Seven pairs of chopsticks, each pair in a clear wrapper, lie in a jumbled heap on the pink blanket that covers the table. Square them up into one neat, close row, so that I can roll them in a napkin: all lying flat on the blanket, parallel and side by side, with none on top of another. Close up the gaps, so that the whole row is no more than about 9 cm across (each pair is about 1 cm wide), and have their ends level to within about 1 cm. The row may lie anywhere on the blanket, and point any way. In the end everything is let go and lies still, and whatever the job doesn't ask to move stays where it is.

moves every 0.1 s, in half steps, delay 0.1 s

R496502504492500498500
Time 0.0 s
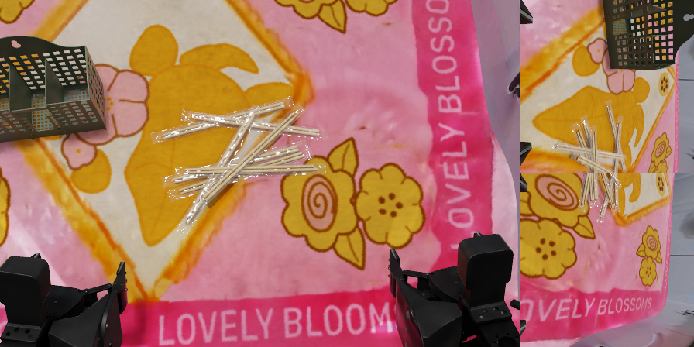C573 R555713291486559580598499518105e573706177 L441716285511561579599497489105e428707172

R490504506484502497500
R475494523486506499491
R483496521484506497491e578490599
R481502527472510495493e574486637
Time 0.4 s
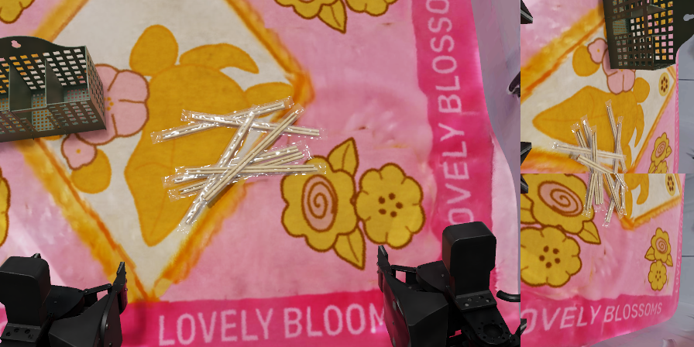C573 R551715291487565575598499518101e574708187 L441716285511561579599497489105e428707172

R468500539464518494490e569478661
R454500548456524496492e628436684
R442504554448532496485e677376714
R448526548440538491489e680324736
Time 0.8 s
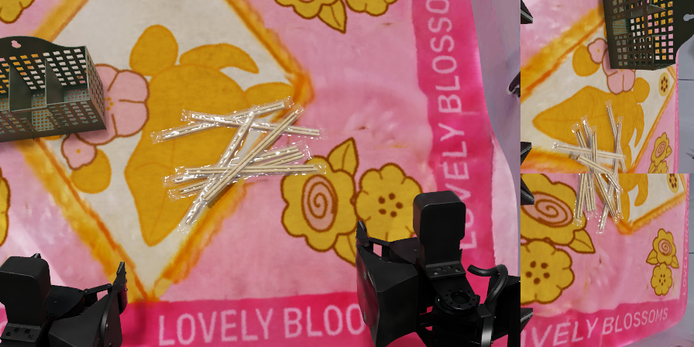C573 R544714297489569572599501514090e582706199 L441716285511561579599497489105e428707172

R493550522445534484493e634340680
R513560523449540478489e585336664
R496542538463538482491e525354653
R487516533480522491493e499404604
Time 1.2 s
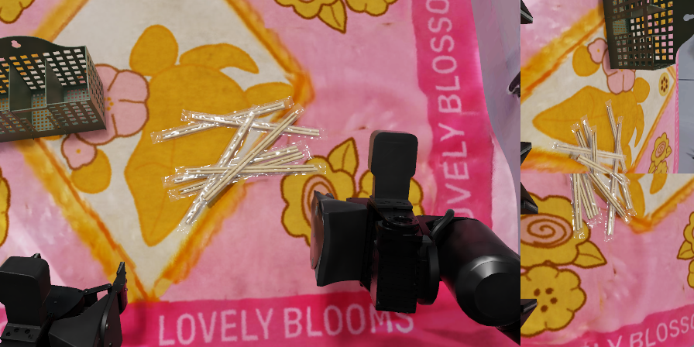C573 R532717303500587549600504494075e604682233 L441716285511561579599497489105e428707172

R476506541486520493489e474426587
R458506544484526499491
R467500531492514500494
R467500531492516500490e458466548
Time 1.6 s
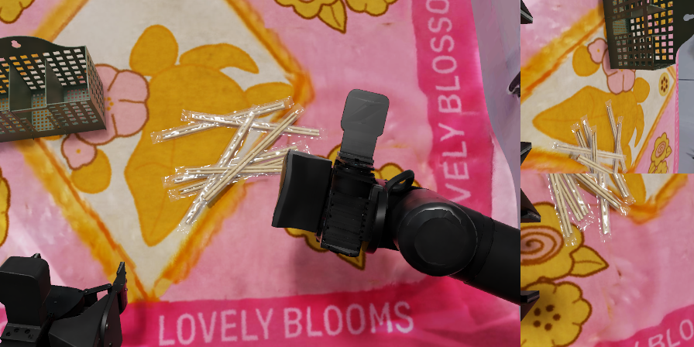C573 R526720309508593537597500478064e599668250 L441716285511561579599497489105e428707172

R454510536484528503491e439462557
R440504545486530505485
R444504548488530505490
R444508542486530505485
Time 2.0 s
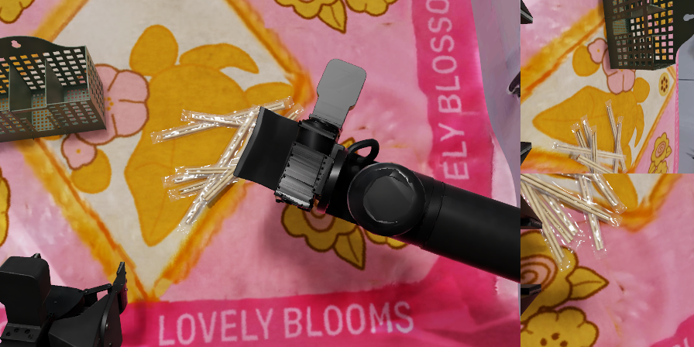C573 R516721317511596524591500459050e586663261 L441716285511561579599497489105e428707172

R450508538488528505490
R469504527494518504494
R475504521496516504491e463474518
R475504521494518506491e463468520
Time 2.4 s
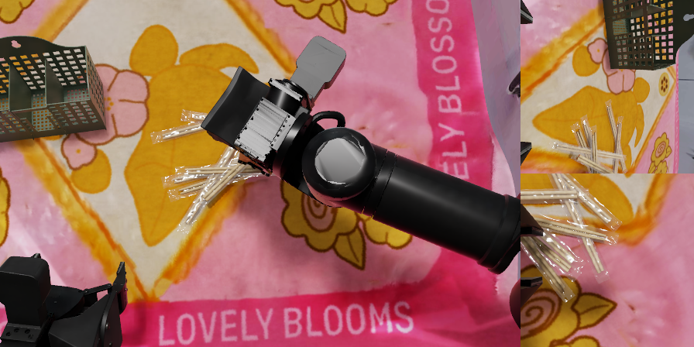C573 R507723322510598515583500444037e573662266 L441716285511561579599497489105e428707172

R479498525496514502494
R483500519498512502500
R485502511498510502500
R486502509498508502495e479476511
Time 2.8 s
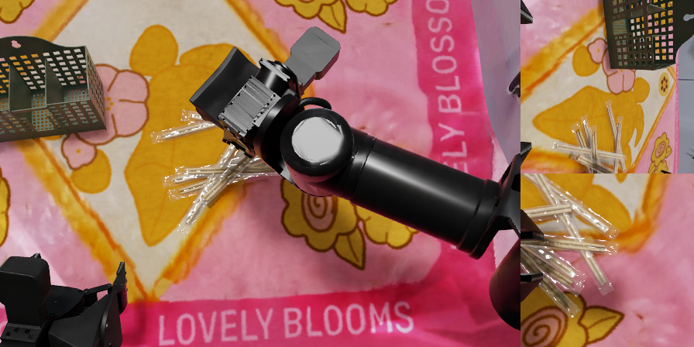C573 R503724326509599511578500437030e567659269 L441716285511561579599497489105e428707172

R488502509498506502495e481472511
R493496514500506500500
R491498512498508502500
R490502508498506502500
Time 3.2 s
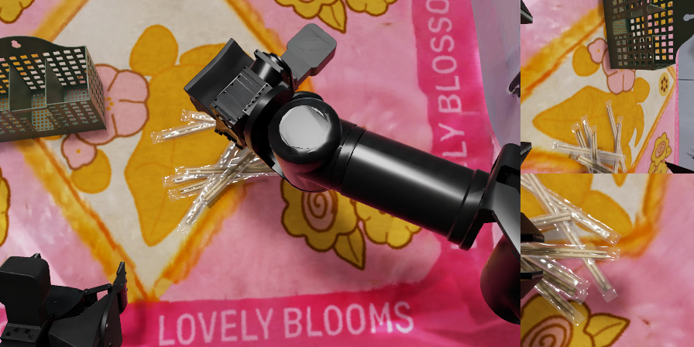C573 R501724328508599509574500433026e563655270 L441716285511561579599497489105e428707172

R492502506
R496502502
R498500502
hold
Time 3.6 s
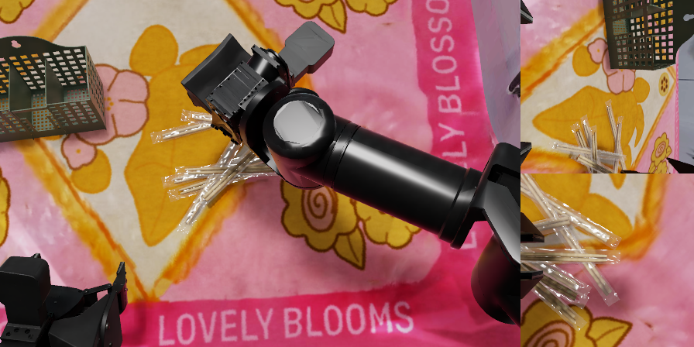C573 R500725329508599508573500431026e561656270 L441716285511561579599497489105e428707172

hold
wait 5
R498512498500502500500
R498526498
R500536496
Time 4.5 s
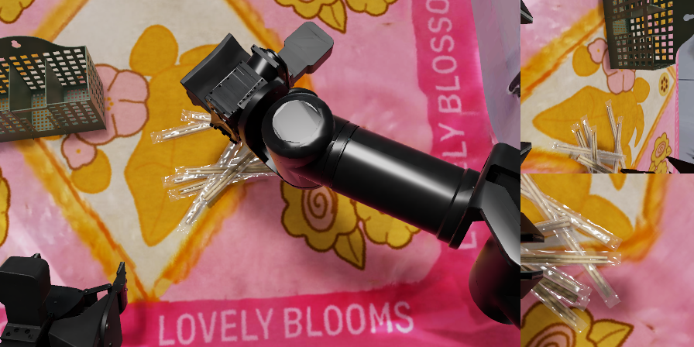C573 R499726329507599508572501431026e561656270 L441716285511561579599497489105e428707172

R502538494
R500536494
R500536496
R502524496
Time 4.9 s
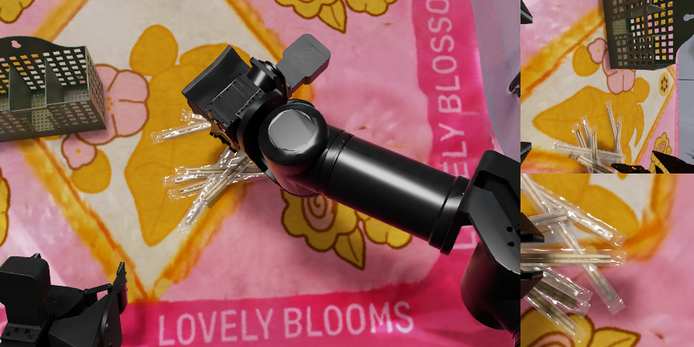C573 R498732328507599508572501431026e559659269 L441716285511561579599497489105e428707172

R504510496
R502502500500502500473
R502502500500502500473
R502502500500500500485
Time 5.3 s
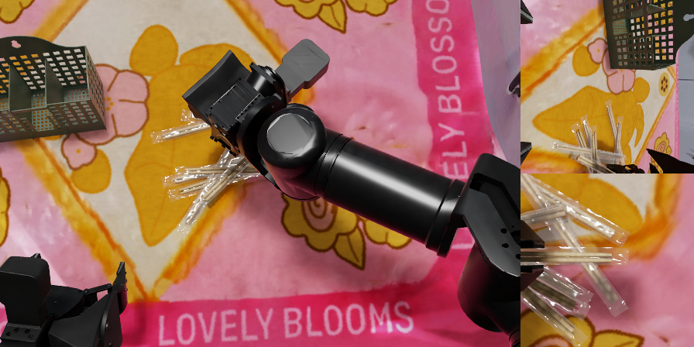C573 R499734328507599508572500430012e559660269 L441716285511561579599497489105e428707172

R502502500500500500491
R502502500500500500491
R502502500500500500491
R502484500
R502466500
R502454504
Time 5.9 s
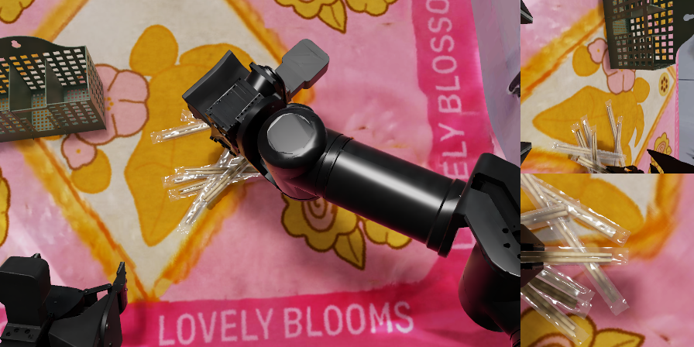C573 R498733327507599507572500431009e559659269 L441716285511561579599497489105e428707172

R502452504
R502472502
R502490502
R504500500
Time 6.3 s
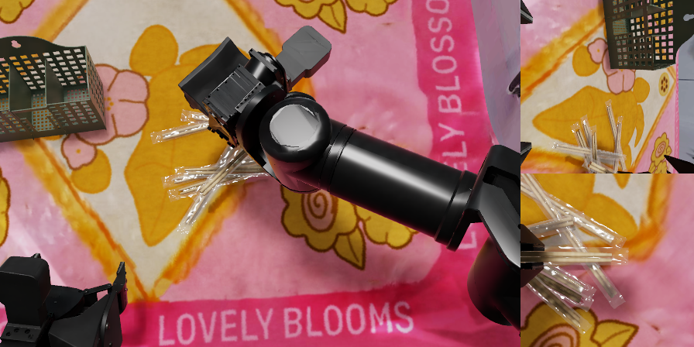C573 R498726328507599508572501431009e561656270 L441716285511561579599497489105e428707172

R504500500
hold
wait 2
R516502497500492498491
R532502495500486498491
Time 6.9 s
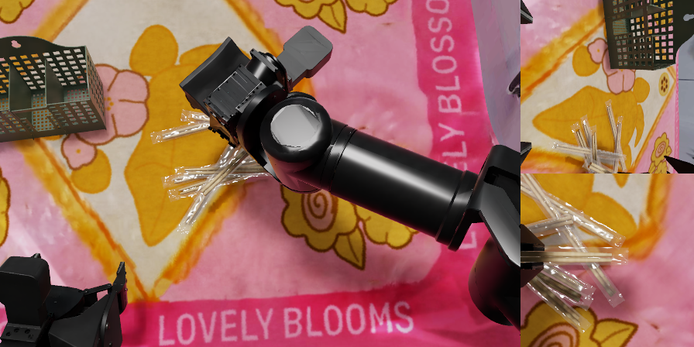C573 R499726328507599508572500430009e561656270 L441716285511561579599497489105e428707172

R554502494502476498491
R564500491504468498491
R573502487504466498491
R573502487502466498491
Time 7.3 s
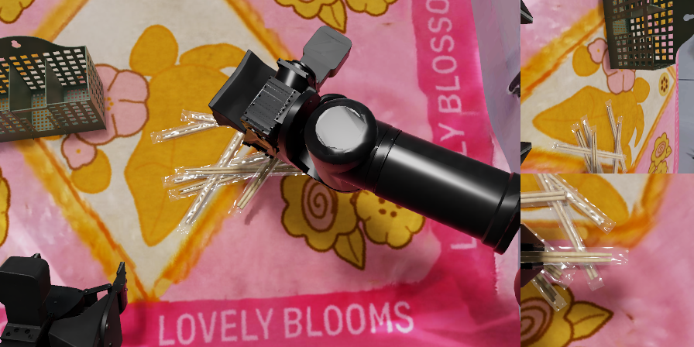C573 R510726326506599510584500446009e574655268 L441716285511561579599497489105e428707172

R575502487502466498491
R573500489504466498491
R573500487504466498491
R573502487504466498491
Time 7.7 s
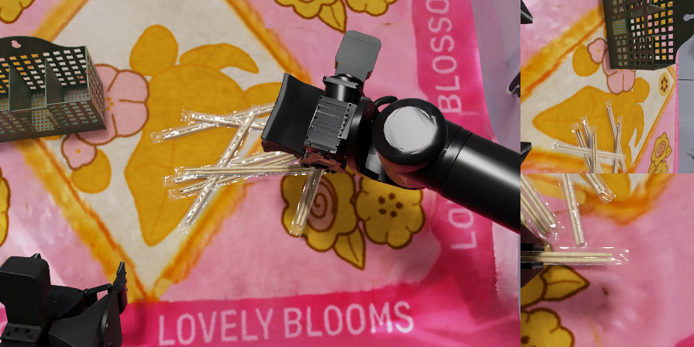C573 R524727323504599514595500470009e588651264 L441716285511561579599497489105e428707172

R575502489502466498491
R575502489502468498491
R575500489504468498491
R575500487504468498491
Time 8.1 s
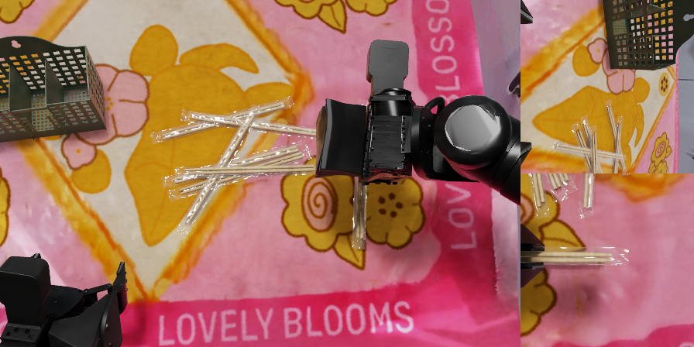C573 R539727320501599517600500495009e598647260 L441716285511561579599497489105e428707172

R544500494502482500491
R536504496500486500491
R536510494500482500491
R546512494502486498491
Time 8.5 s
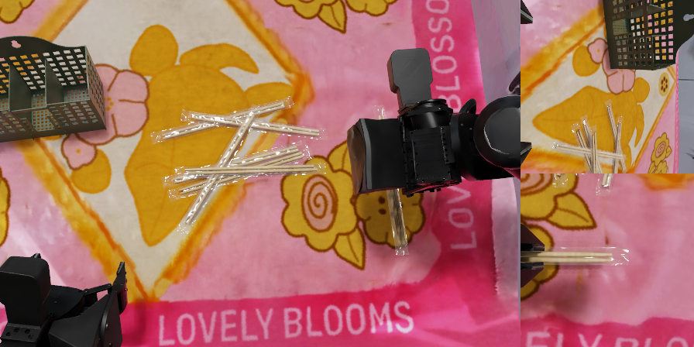C573 R548728318498598518599500511009e604645256 L441716285511561579599497489105e428707172

R536510496502490500491
R520506495
R514508497500496500491
R512512497
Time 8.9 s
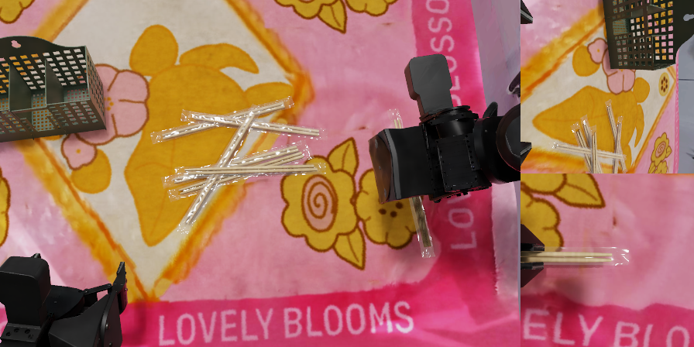C573 R554730318496598519598500518009e607645253 L441716285511561579599497489105e428707172

R514514495
R512512495
R512510497498498498491
R510510496
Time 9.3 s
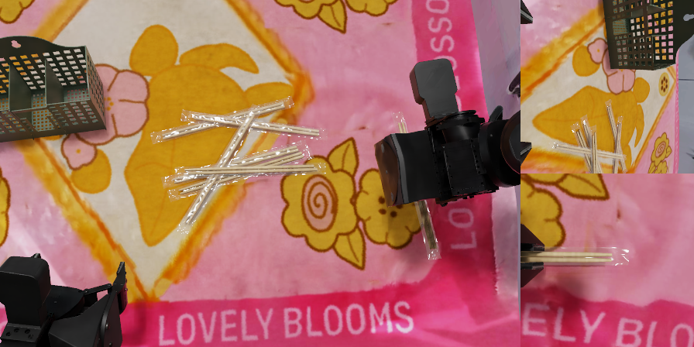C573 R557732317496598519598500519009e607645253 L441716285511561579599497489105e428707172

R510510498500498500491
R506508498
R506506496
R502502498
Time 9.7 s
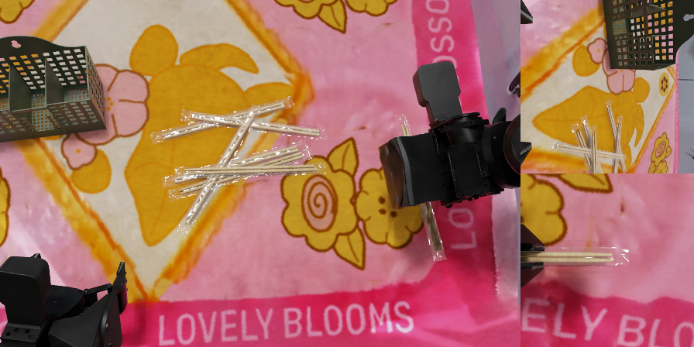C573 R558733317496598519598500520009e608645252 L441716285511561579599497489105e428707172

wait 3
R502508496500496500491
R504516492
R502516492
R500514496
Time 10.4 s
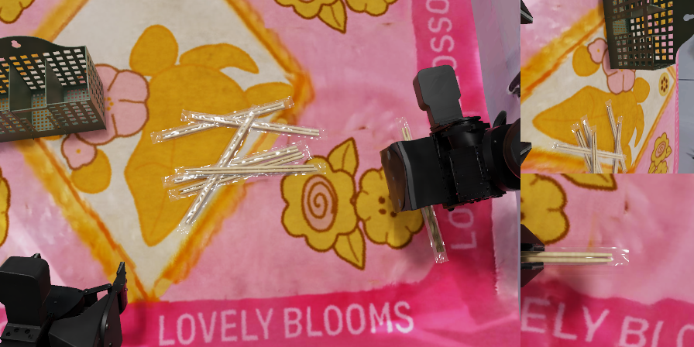C573 R559735316496598519598500521009e608646252 L441716285511561579599497489105e428707172

R498508500
R498504500
R498502500498498500514
R498502500498498500505
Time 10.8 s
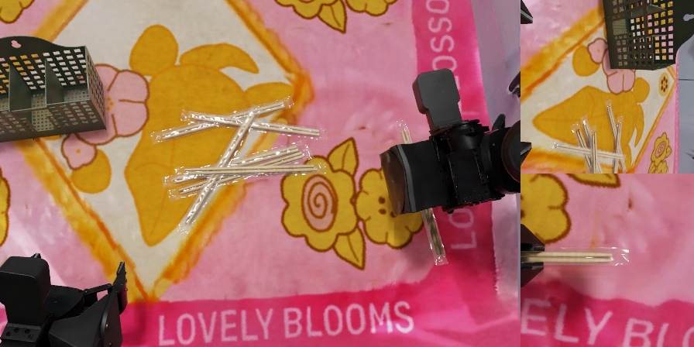C573 R559736316496598518598500522010e608646252 L441716285511561579599497489105e428707172

hold
hold
hold
hold
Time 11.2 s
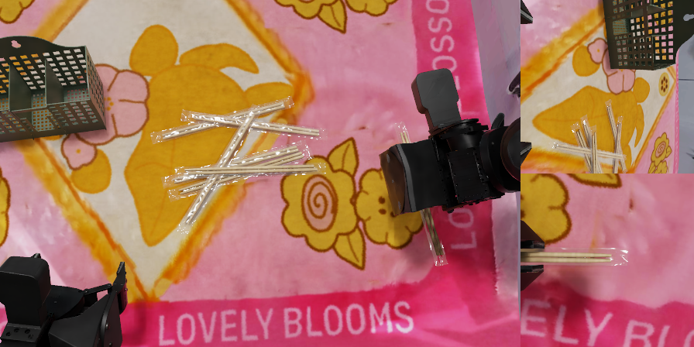C573 R559737316496598518598500522014e608646252 L441716285511561579599497489105e428707172

hold
R496476500502498500500
R492452502502494500500
R476454505506480498500
R464468510510468496500
R452478504510462498500
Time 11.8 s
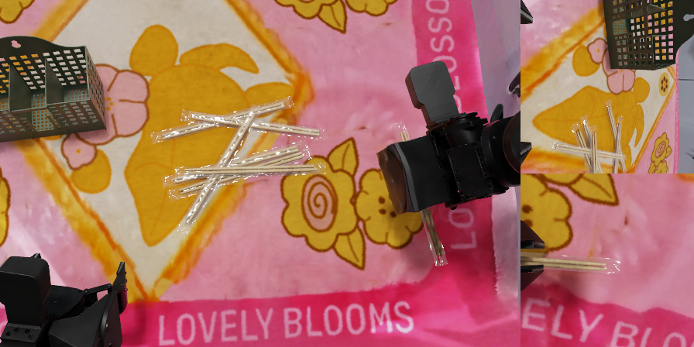C573 R556730316496598520595498532014e607643253 L441716285511561579599497489105e428707172

R452478506510462498500
R454480506510464498500
R452480504512464499500e488504509
R452486504512462501500e490508508
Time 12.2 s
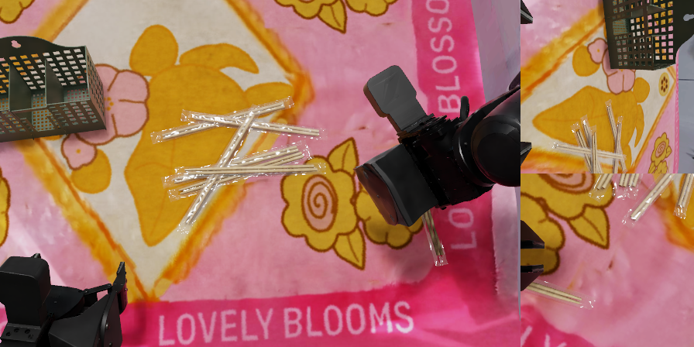C573 R547727318491596525583493556014e604642256 L441716285511561579599497489105e428707172

R448494502510462502500
R452498500508462500500
R454498500508462500500
R456498500510464502500
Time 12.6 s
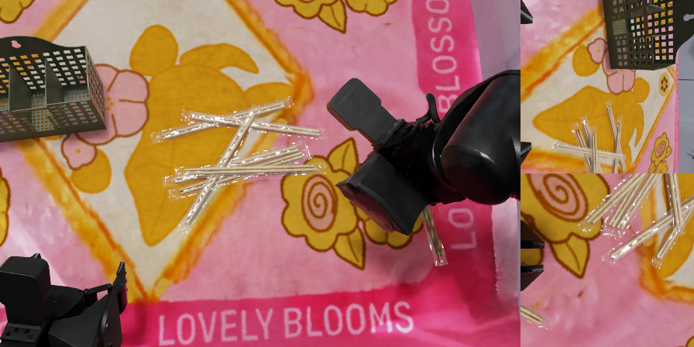C573 R538725319483594529564488576014e602642257 L441716285511561579599497489105e428707172

R454498500510464504500
R454500500510462502500
R456500500510462502500
R456500498508462504500
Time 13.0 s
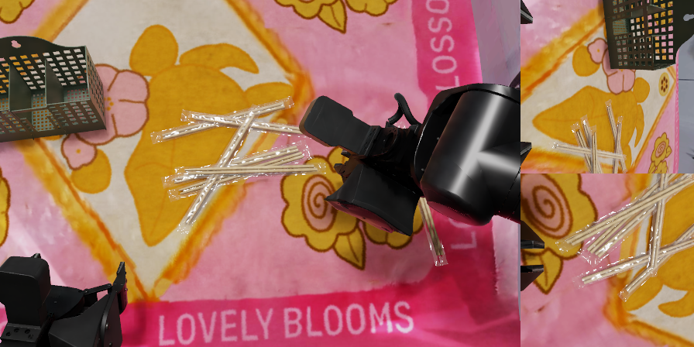C573 R529725320473592530542483589014e601641258 L441716285511561579599497489105e428707172

R458500500508464506500e498508502
R456500500508464506500e496510502
R458504498506466506500
R474504499504478504500
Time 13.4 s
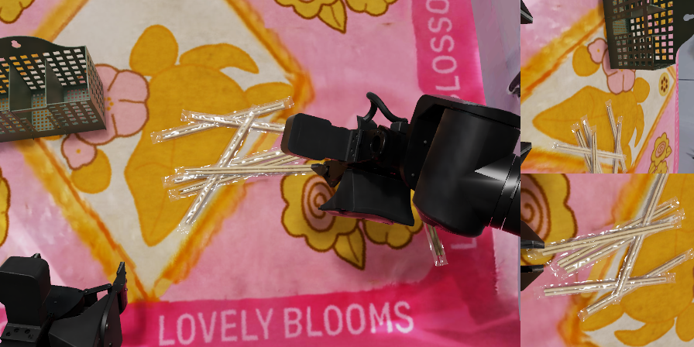C573 R520724320462589526517479596014e600642259 L441716285511561579599497489105e428707172

R484502501504484502504
R480500501504482502500
R480500501504484504500
R484500501502486504500
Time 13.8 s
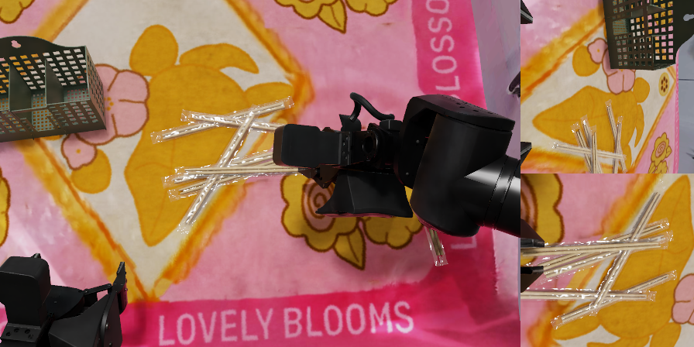C573 R516725320457587523505477597017e599642260 L441716285511561579599497489105e428707172

R490502500502490502500
R490502500502492502500
R488502499500490502500
R486502499502488502500
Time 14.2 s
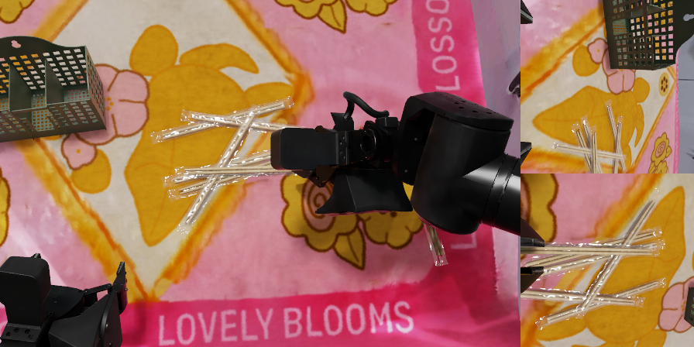C573 R513725321453586521497475597017e599642260 L441716285511561579599497489105e428707172

R488502499502490502500
R494502498
hold
hold
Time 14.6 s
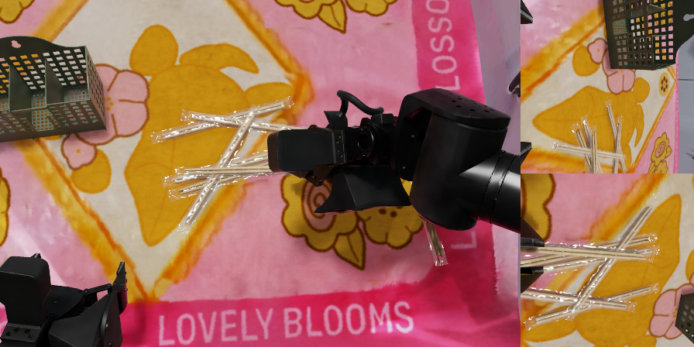C573 R511725321451585519492474596017e598642261 L441716285511561579599497489105e428707172

hold
R478504499492502500500
R458508498486502499500
R440506499484502499505
R438506501480502499505
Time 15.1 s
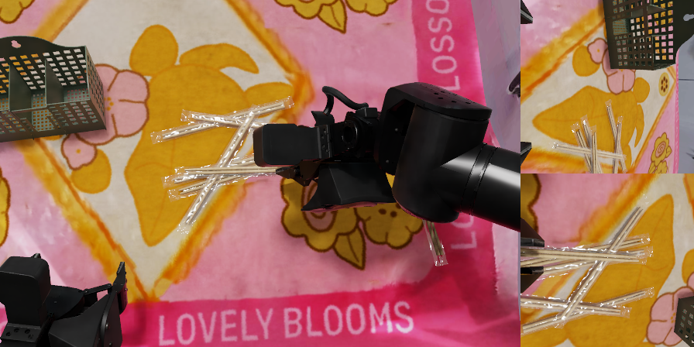C573 R506726320452587513492481598018e592643264 L441716285511561579599497489105e428707172

R434506501480502499505
R434506505480504499500
R444514502484504499500
R454522504488504499500
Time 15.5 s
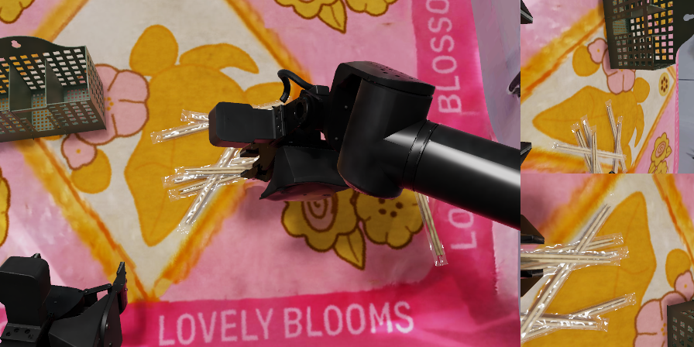C573 R493728320453588501494496600023e579646269 L441716285511561579599497489105e428707172

R478532501492502500500e468534503
R494536502e486534497
R500524498
R498508498
